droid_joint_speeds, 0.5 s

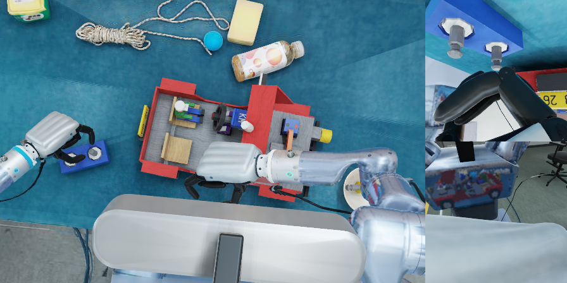R joints 109 -65 -42 -92 -101 73 66, 253 14 271, -87 25 -42, 28 96 -1, 40, tips -33 97 116, -52 127 135, -53 87 95, -55 85 65, -70 83 53. L joints -2 -91 -68 -61 24 -42 87, 345 318 73, -30 -70 -65, 92 -39 0, 29, tips 22 99 117, 44 119 138, 38 76 82, 48 74 63, 62 70 51. Camera 222 6 1112, 17 2 -99, 12 -99 0

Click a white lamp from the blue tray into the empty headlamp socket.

[0.18, -0.17, 0.14, 0.02, 0.32, -0.49, 0.17, 0.50, 0.000, 0.000, 0.000, 0.000, 0.000, 0.000, 0.000, 0.000, 0.000, 0.000, 0.000, 0.000, 0.000, 0.000, 0.000, 0.00, 0.00, 0.00, 0.00, 0.00, 0.00, 0.00, 0.72, 0.000, 0.000, 0.000, 0.000, 0.000, 0.000, 0.000, 0.000, 0.000, 0.000, 0.000, 0.000, 0.000, 0.000, 0.000]
